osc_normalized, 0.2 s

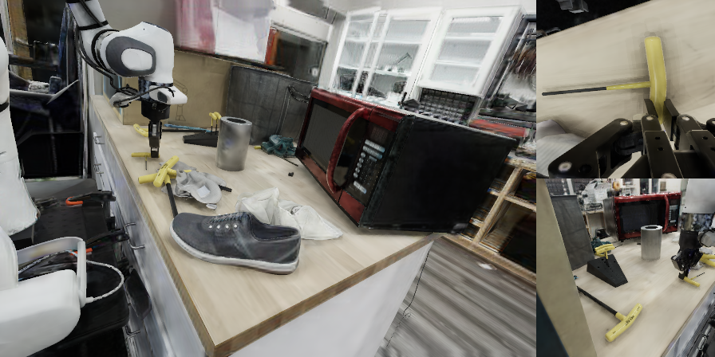R 350 143 19, 2 6 -100, 32 95 6, 13. Camera 129 -654 313, 61 70 -38, 79 -59 19

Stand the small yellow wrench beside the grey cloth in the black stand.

[-0.017, 0.069, 0.144, 0.000, 0.000, 0.000, 1.00]
